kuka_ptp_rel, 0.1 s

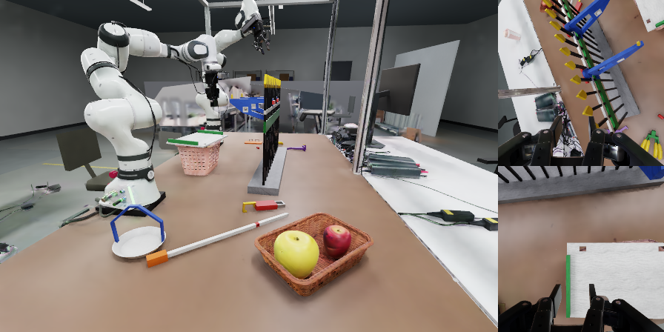R joints -32 -44 84 -100 42 95 55, 155 38 365, 6 0 -100, -14 -99 -1, 40. L joints -66 -31 24 -101 11 103 79, 426 283 677, 37 -34 -86, -78 38 -49, 39. Camera 556 -1301 454, -14 94 -32, 99 14 0

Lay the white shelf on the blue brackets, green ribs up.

R: PTP_REL {A1 -1.23, A2 -0.25, A3 1.93, A4 0.60, A5 1.00, A6 0.08, A7 0.61}
R: GRIP(40.2)
L: PTP_REL {A1 0.05, A2 0.00, A3 -0.02, A4 -0.02, A5 -0.02, A6 0.02, A7 0.03}
L: GRIP(39.7)
